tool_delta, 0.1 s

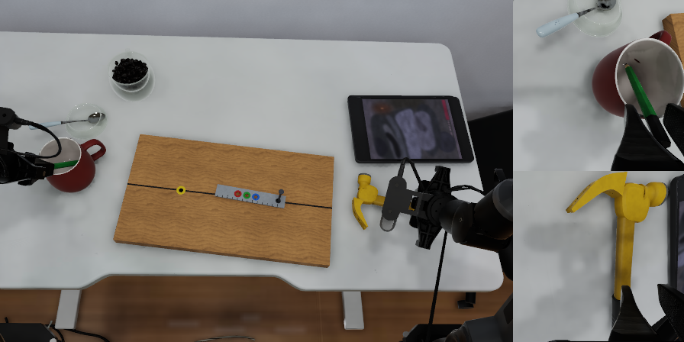R 342 779 301, 7 89 45, 22 -45 86, 34. L -360 741 345, 36 86 36, 92 -26 -30, 29. Camera 844, 4 91 42, 100 -4 0

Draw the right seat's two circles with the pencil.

R500500500500500500501 L500500500500500500496
